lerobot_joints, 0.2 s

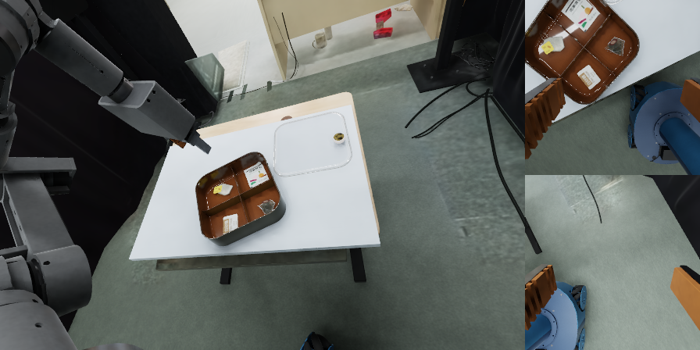R joints -81 2 112 -75 124 25, 372 -490 445, 47 1 -89, 1 -100 -1, 68. L joints -72 18 -114 -111 109 -49, 444 427 355, 18 -3 -98, 4 -100 4, 68. Base. Head 38 59. Camera 293 29 644, 35 56 -75, 51 -79 -35
{"right_j1.pos": -80.7, "right_j2.pos": 2.1, "right_j3.pos": 112.0, "right_j4.pos": -74.8, "right_j5.pos": 124.4, "right_j6.pos": 24.6, "right_grip.pos": 100, "left_j1.pos": -72.1, "left_j2.pos": 18.3, "left_j3.pos": -114.5, "left_j4.pos": -110.8, "left_j5.pos": 108.5, "left_j6.pos": -49.2, "left_grip.pos": 100, "forward.pos": 0.0, "left.pos": 0.0, "turn_left.pos": 0.0, "pan.pos": 37.9, "tilt.pos": 59.2}

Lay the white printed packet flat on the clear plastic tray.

{"right_j1.pos": -80.7, "right_j2.pos": 2.1, "right_j3.pos": 112.0, "right_j4.pos": -74.8, "right_j5.pos": 124.4, "right_j6.pos": 24.6, "right_grip.pos": 100, "left_j1.pos": -72.1, "left_j2.pos": 18.3, "left_j3.pos": -114.5, "left_j4.pos": -110.8, "left_j5.pos": 108.5, "left_j6.pos": -49.2, "left_grip.pos": 100, "forward.pos": 9.9, "left.pos": -0.4, "turn_left.pos": -1.2, "pan.pos": 37.8, "tilt.pos": 59.2}
